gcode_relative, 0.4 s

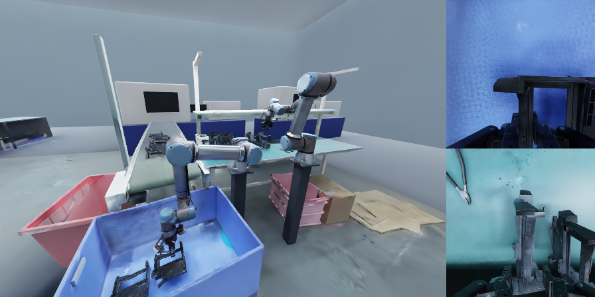R 436 -159 207, 35 2 -94, -4 100 0, 44. L -206 770 -417, 0 0 -100, -98 -20 0, 19. Camera -900 611 473, 93 -22 -30, -23 -97 0

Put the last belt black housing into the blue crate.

T1 G91 G1 X-0.6 Y0.2 Z-0.1 A0.0 B0.0 C0.0 S44.1
T2 G91 G1 X-0.5 Y0.1 Z1.5 A-0.1 B0.0 C0.3 S43.9
